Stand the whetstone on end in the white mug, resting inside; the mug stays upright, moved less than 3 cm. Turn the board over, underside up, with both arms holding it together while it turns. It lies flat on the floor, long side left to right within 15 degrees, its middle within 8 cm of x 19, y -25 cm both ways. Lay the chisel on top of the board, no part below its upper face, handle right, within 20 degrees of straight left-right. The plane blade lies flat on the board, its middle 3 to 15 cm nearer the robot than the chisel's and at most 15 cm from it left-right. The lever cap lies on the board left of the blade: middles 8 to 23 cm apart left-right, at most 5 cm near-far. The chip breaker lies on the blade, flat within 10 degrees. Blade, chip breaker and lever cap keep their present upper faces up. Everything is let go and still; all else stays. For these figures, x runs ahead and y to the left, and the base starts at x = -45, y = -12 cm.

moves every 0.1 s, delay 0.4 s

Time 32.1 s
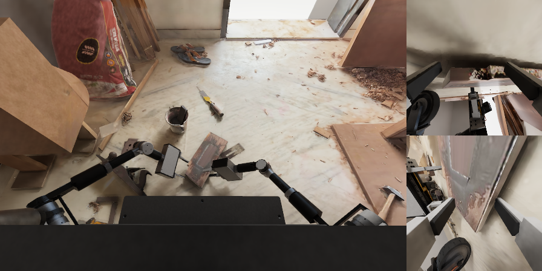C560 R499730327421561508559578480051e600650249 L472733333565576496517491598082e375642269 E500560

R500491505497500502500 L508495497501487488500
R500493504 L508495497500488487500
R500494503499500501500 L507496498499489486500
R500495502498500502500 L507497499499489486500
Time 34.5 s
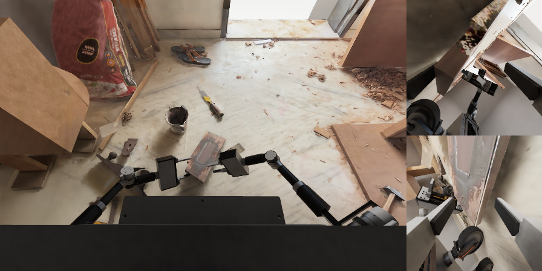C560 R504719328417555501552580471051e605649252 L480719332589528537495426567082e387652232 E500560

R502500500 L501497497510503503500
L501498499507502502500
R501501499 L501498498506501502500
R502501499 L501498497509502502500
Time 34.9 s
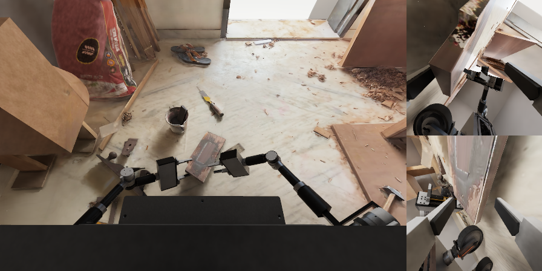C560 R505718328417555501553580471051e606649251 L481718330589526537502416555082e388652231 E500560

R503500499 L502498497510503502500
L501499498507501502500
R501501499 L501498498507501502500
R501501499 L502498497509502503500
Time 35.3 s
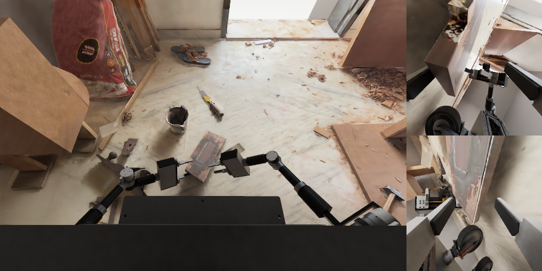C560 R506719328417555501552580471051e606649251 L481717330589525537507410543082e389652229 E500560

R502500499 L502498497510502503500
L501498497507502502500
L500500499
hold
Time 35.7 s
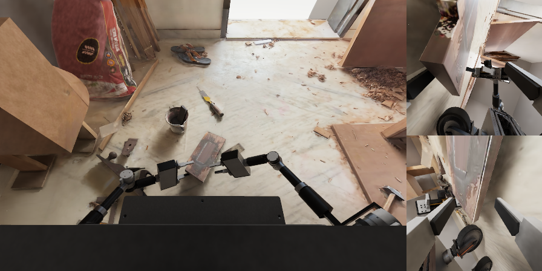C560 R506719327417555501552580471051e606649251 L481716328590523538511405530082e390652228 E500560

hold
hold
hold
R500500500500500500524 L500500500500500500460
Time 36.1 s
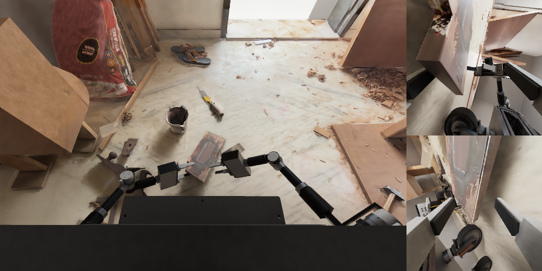C560 R507719327417555501552580471051e607649250 L482716327590522538514404523082e391652227 E500560

R500500500500500500524 L500500500500500500460
R500500500500500500505 L501500500500500500460
L500500500500500500460
L500500500500500500475
L500500500500500500482
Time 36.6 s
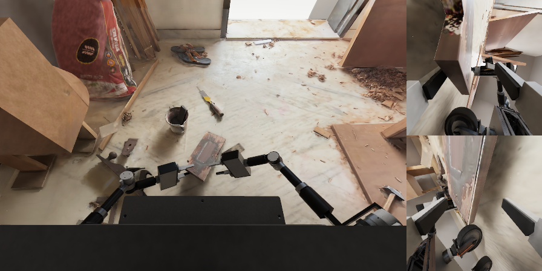C560 R507719327417555501552580471073e607649250 L482716327590522538514404523051e391652227 E500560

L500500500500500500482
L500500500500500500482
hold
hold
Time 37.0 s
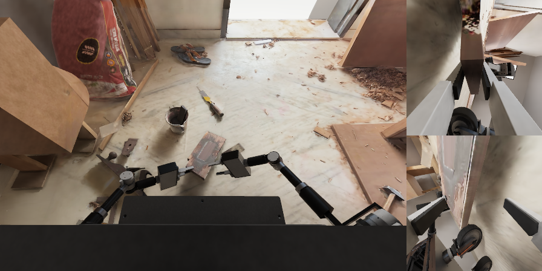C560 R507718327417555501552580471076e607649250 L482716327590522538514404523019e390652227 E500560

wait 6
R514488507502499507500 L499482495501506498490
R528476514503497514500 L498464490503512496490
R535470514504497515500 L498457489505515496490
R535465511505497516500 L498456489505515496490
R536461507505497515500 L498455491505515496490
R535460503506497513500 L499455492505515496490
R532459500506497512500 L500457493505515496490
R529458498505497511500 L501459494505514496490
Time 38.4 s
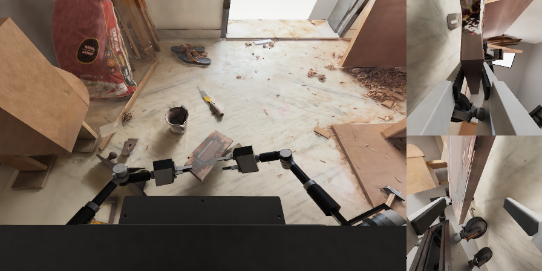C560 R518706330407536499536591479076e611648251 L481701323596516522512402518019e383651230 E500560

R526457497506496509500 L503459495505513496490
R524456495506496508500 L503459496504514496490
R521454494505496508500 L504458496504514496490
R519453494505496508500 L505458497505513496490
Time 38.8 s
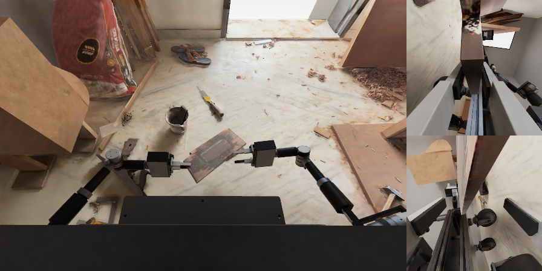C560 R532688332401517496517598487076e618646252 L481682318600509499509401510019e376650240 E500560

R514464495504498505500 L504469498504510496490
R509475497502499503500 L503479500503507497490
R504488498 L502489500502503499490
R501498500 L501496501
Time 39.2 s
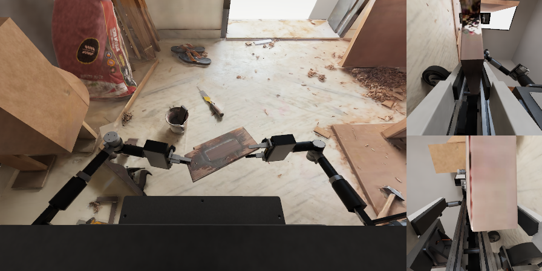C560 R542668329401504491504600496076e624644251 L482664316598503478504400504019e374648251 E500560

hold
hold
hold
R500494500500500500460
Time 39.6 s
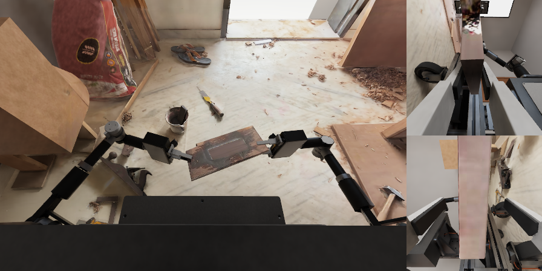C560 R545659328401500489500600499076e626643250 L484656315595501470501400500019e374646258 E500560

R500488500500500500460
R500491500501500500462
R500498500500500500472
R500500500500499500491
R500500500500499500494
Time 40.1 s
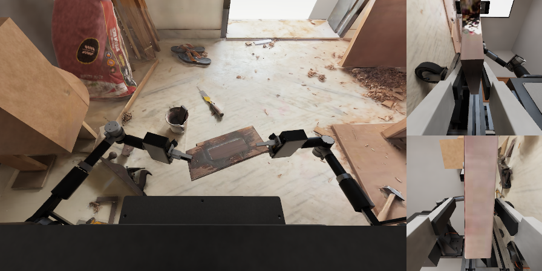C560 R545657328401500489500600499045e627643249 L484656315595501470501400500019e374646258 E500560

R500500500500500500494
R500500500500500500494
R500500500500500500504
R500503499492501498500 L499503501492501498490
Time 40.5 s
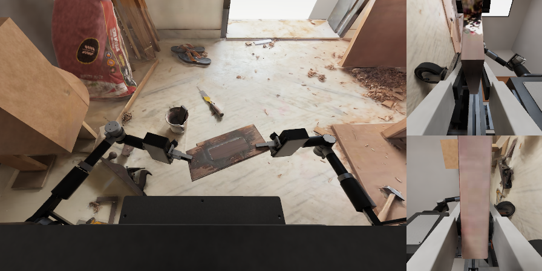C560 R545656328401500489500600499018e627643249 L484655314595501469500400499019e375646258 E500560

R500505497484502497500 L499505502484502497490
R500506497482503497500 L500505503482502497490
R500506497482502497500 L499505503482502497490
R500506496482502497500 L499506503482502497490
R500507497482502497500 L499506503482503497490
R500507496482502497500 L500505503482503498490
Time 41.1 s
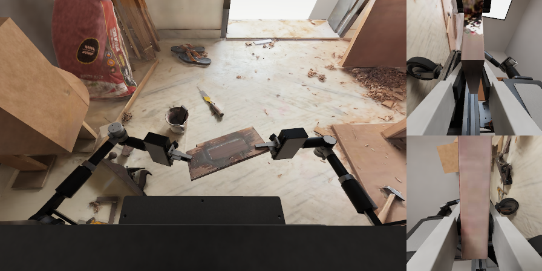C560 R545657327400501490503599484018e628643248 L483657315594493468498401515018e377646259 E500560

R500506497482503497500 L500505503482502498490
R500506497482502498500 L499505503482502498490
R500506497482502498500 L499506503482502498490
R500506497482503498500 L500506503482502498490
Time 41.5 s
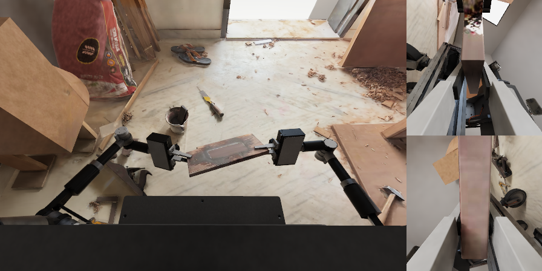C560 R545660326400503493506590457018e630643244 L483659316593479469495410543018e381646263 E500560

R500506496482502498500 L500505503482502498490
R500506496482502498500 L500505503482502498490
R500506496482502499500 L499506503483502499490
R500506496482502499500 L499506503483502499490
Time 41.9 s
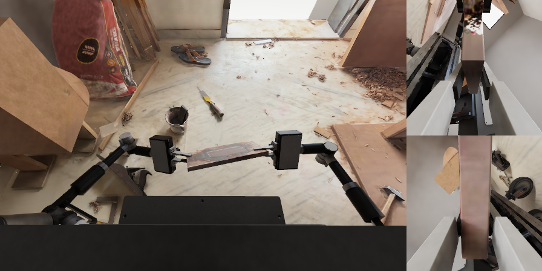C560 R545662325400505496506574433018e631643242 L483661317591468473494426567018e384645264 E500560

R499506497482503499500 L499506503482502499490
R500506497482502499500 L500506503482502499490
R500506497482502499500 L500506502482502499490
R499506497482503499500 L500506502482502499490
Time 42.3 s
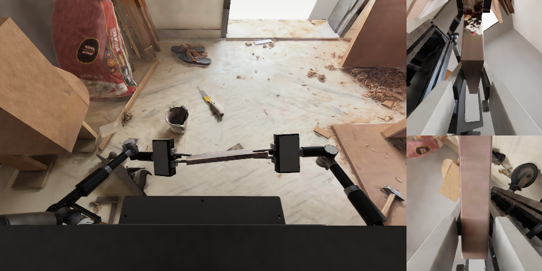C560 R545664324400507498505552415018e633643239 L482663319589459480495447585018e387646265 E500560

R499506496482502500500 L499506502482503500490
R500506496482502500500 L499506503483503500490
R500506497482502500500 L499506502483502500490
R500506497482502500500 L500506502482502500490
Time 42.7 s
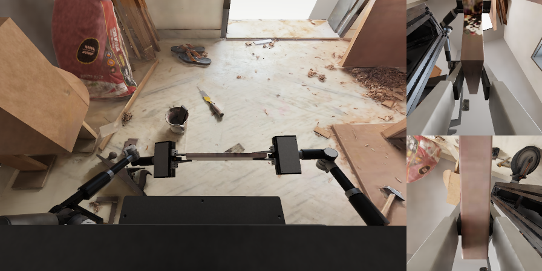C560 R545667323400508500502526404018e634642238 L482665321588454490498473596018e388646264 E500560

R499506497482503500500 L499506502482502500490
R499506496482502500500 L499506502482502500490
R499506496482502501500 L499506501483502501490
R499506497482503501500 L500506501483502501490
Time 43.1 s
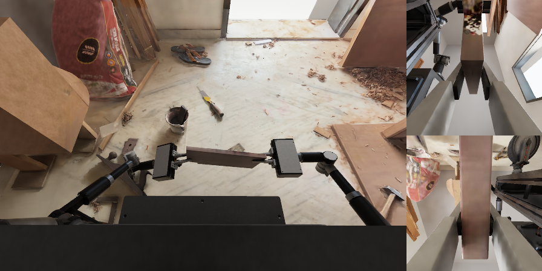C560 R545669322400508501498498400018e634642236 L482667322588453500501502600018e388647260 E500560

R499506497483502501500 L499507501483502501490
R500506497482502501500 L499507501483502501490
R499506497482502501500 L499506501482502501490
R499506497483502501500 L500506501483502501490
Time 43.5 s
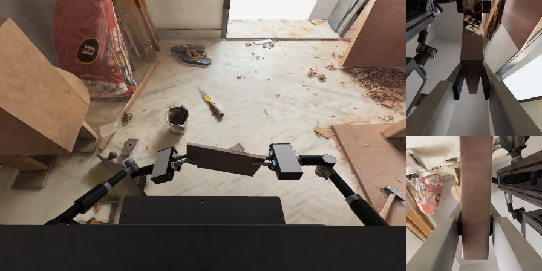C560 R544672320400508503495469405018e635642234 L482670324589455510505530595018e385649254 E500560

R499506497482503502500 L500506501483503502490
R499506496482503502500 L499506501482503502490
R499506496483502502500 L499506500483502502490
R499506497482502502500 L500506501483502502490
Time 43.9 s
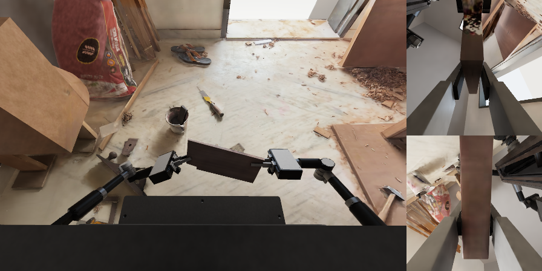C560 R544674319400507504493444417018e635642233 L482673325590460519507556583018e381650248 E500560

R499506498483502502500 L499506501483502502490
R499503498491501501500 L499504500491501502490
R499503498491501501500 L500503500492502501490
R500504498487502502500 L500504501488502502490
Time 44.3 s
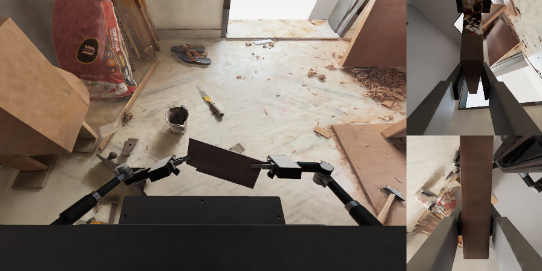C560 R544677317400505506492423437018e635642231 L482676326592469526508577564018e375649244 E500560

R500504498489502502500 L500503500490502502490
R499504498490501502500 L500503500491502501490
R499504498490501502500 L500504501490501502490
R499504498489501501500 L500503500489501502490
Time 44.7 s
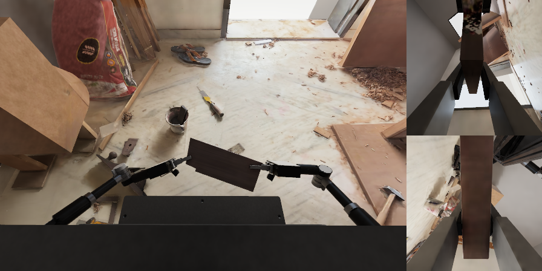C560 R543678316400504508493412453018e635642230 L482678327593477529507588547018e370648242 E500560

R499502499492501501500 L499503499493501501490
R500502498493501501500 L500503500493502501490
R500504498490501502500 L500503501490502502490
R499504498489501502500 L500503501490502502490
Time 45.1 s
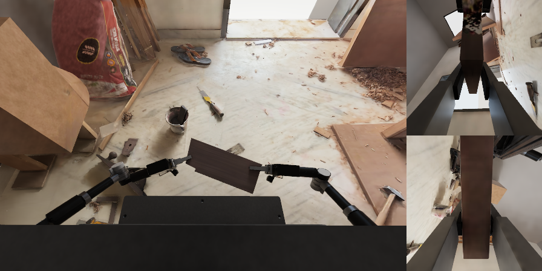C560 R543680315400503509494405468018e634642229 L481679328594485530505595532018e365647243 E500560

R499502499493501501500 L500502500493501501490
R500503498493501501500 L500502500493501502490
R499504498490502502500 L500503500490502502490
R499504498490502502500 L500503501490502502490
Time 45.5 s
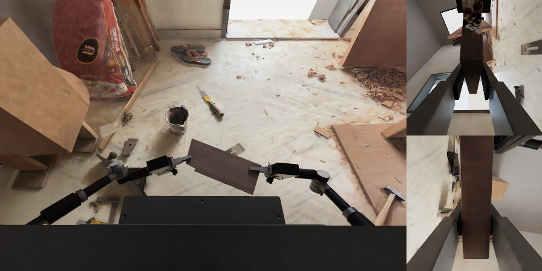C560 R543681315401502511496402482018e634643228 L481681328595491530503598518018e360645245 E500560

R500502499493501502500 L500503501493501502490
R500501499
hold
hold
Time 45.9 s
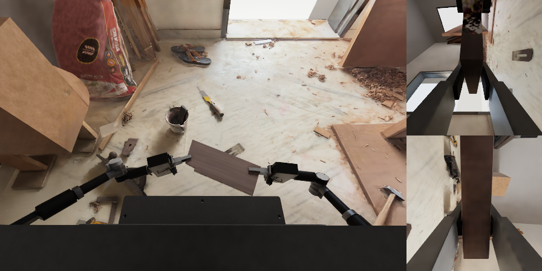C560 R542682314401501512499400496018e634643227 L481682328596498529501600504018e356642249 E500560

hold
R500500500500500500540
R500500500500500500540
R500500501500500500534
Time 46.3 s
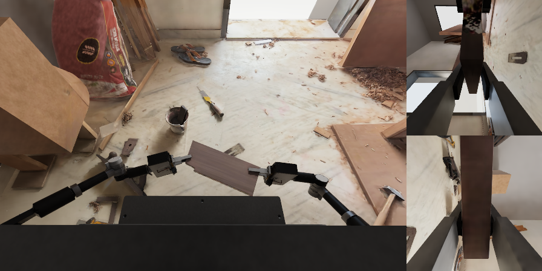C560 R542683314401500513500400500018e634643226 L481683329596500528500600500018e354641251 E500560

R500500501500500500518
hold
hold
hold
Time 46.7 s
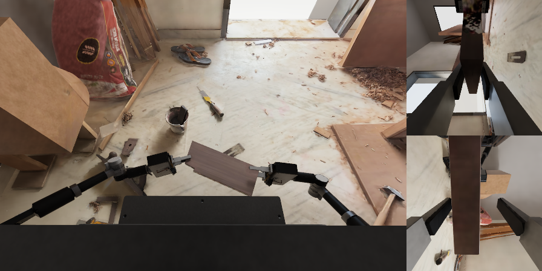C560 R542683314401500513500400500065e634643226 L481684328596501528499600501018e354641251 E500560

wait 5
L493500509e501500502
L475501531502500500490e503499509
L456501552e506498516
L446500558e507497518
L449498549499499500490e506497517
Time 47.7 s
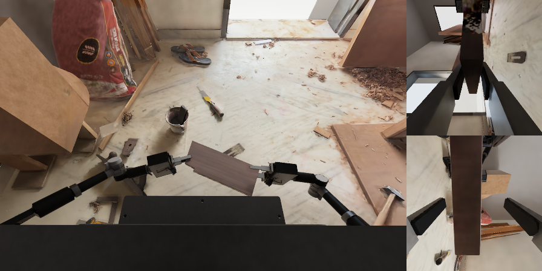C560 R542683314401500513500400500076e634643226 L480684329596501528499600500018e354641251 E500560

L466497531e504498511
L487498513e502499504
L498500503
hold
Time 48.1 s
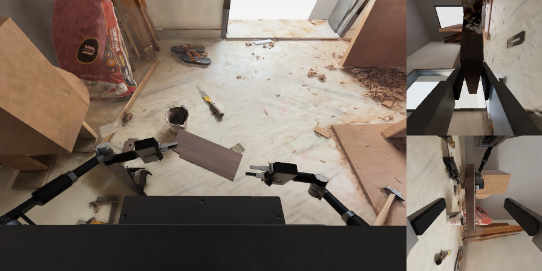C560 R542683314401500513500400500076e634643226 L462684348596501527499600501018e356640257 E500560

hold
hold
hold
R500482505505494496500
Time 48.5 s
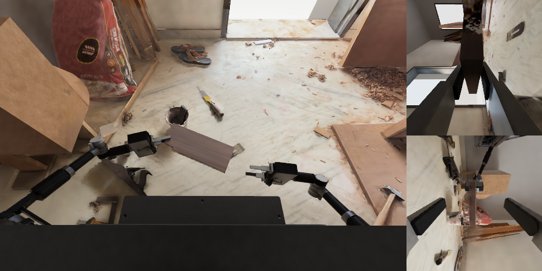C560 R542683314401500513500400500076e634643227 L456683353596501528499600501018e357640259 E500560

R500464510510489493500
R502470515512488493500
R502484514512488493500
R501492510507493495500
R501497506503498498500
hold
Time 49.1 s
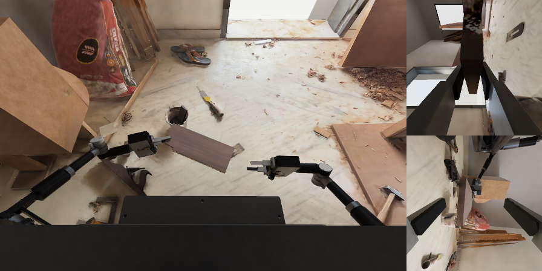C560 R542674317400505503494401490076e638641233 L456684353596501528499600501018e357640259 E500560

Re505497504
Re505497503
hold
hold
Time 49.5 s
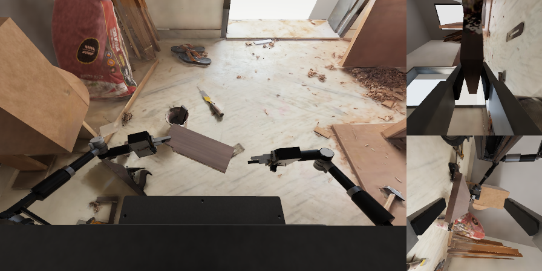C560 R542670320401511495490402480076e640639241 L456684353596501528499600501018e357640259 E500560

hold
hold
R499502500501499499500e500500503
R495509501503498497500e497501506
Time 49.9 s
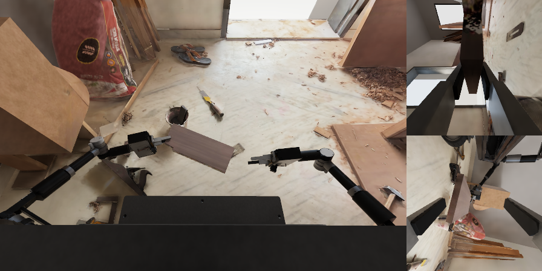C560 R542671319401512494490402480076e641638242 L456684353596501528499600501018e357640259 E500560

R491518504507497495500e493503509
R488525505510496493500e489504513
R485531506512494491500e486505517
R484537507515492489500e482505521
R483541510518490487500e479504524
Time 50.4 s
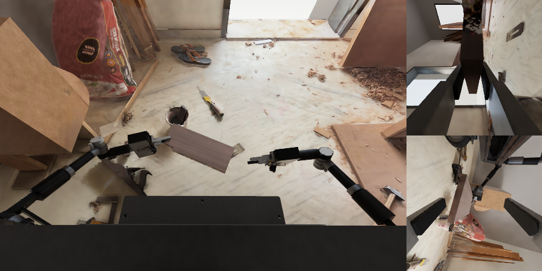C560 R541674320401515493487404476076e640638244 L456684353596501528499600501018e357640259 E500560

R483545511519487486500e477504528
R485547513520485485500e474502530
R488547516521483484500e473501531
R491545518522481484500e472499531
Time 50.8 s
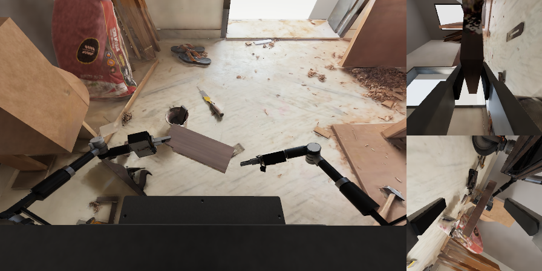C560 R535689323406533488476414454076e633640251 L456684353596501528499600501018e357640259 E500560

R495543521522479484500e470497532
R500538524521477483500e470494532
R504534527521476482500e470492531
R508528530520475483500e471491529
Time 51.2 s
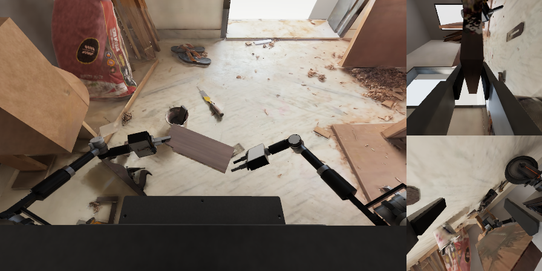C560 R531708327419556482472436428076e624641262 L456684353596501528499600501018e357640259 E500560

R512522532518475483500e471489528
R514516535517476483500e472488526
R515510534515476484500e474487524
R515504534512478484500e475487522
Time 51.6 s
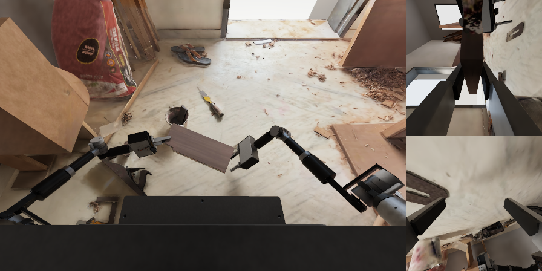C560 R533728339449584481494474404076e609638277 L456684353596501528499600501018e357640259 E500560

R514500532510481485500e477488519
R512497529509483488500e482490514
R510496524507487491500e487492511
R508496518505491493500e490493508
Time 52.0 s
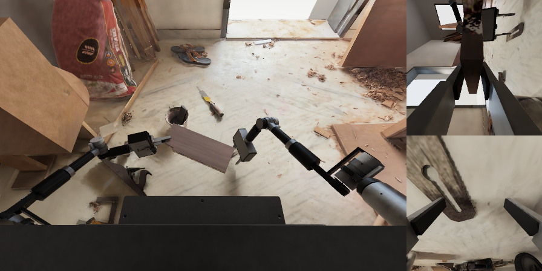C560 R540735353479597489527495404076e598634287 L456684353596501528499600501018e357640259 E500560

R505497510502494496500e494496505
R501498504e497498502
hold
hold
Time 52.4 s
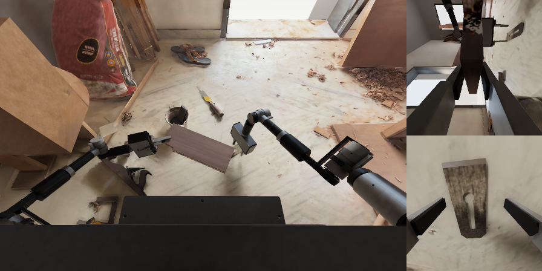C560 R546735364497600498548500412076e591630293 L456684353596501528499600501018e357640259 E500560

hold
hold
R500502501
R500503502501498500500
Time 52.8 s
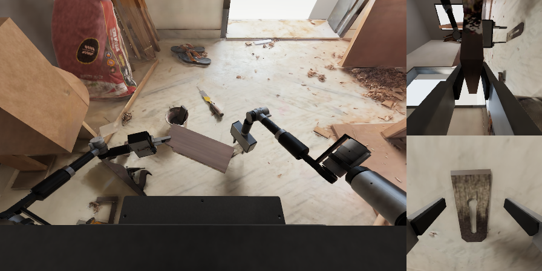C560 R546734366500600499551500414076e589629294 L456684353596501528499600501018e357640259 E500560

R500502502
R500503502
R500503503500498500500
R500502502
R500503501
R500504500e492501499
